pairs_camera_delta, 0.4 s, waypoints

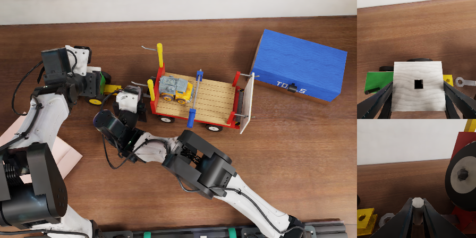R -124 -89 930, 23 -84 49, 97 21 -10, 14. L -268 -122 881, 6 -32 95, 100 9 -3, 61. Camera 898, 0 -36 -93

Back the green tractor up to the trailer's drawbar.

R: position x=+0 y=+2 z=+0 rotation rx=-1.2 ry=-1.4 rz=-1.9 grip=-6 | L: position x=+10 y=+2 z=-1 rotation rx=-0.1 ry=-0.2 rz=-0.5 grip=-5
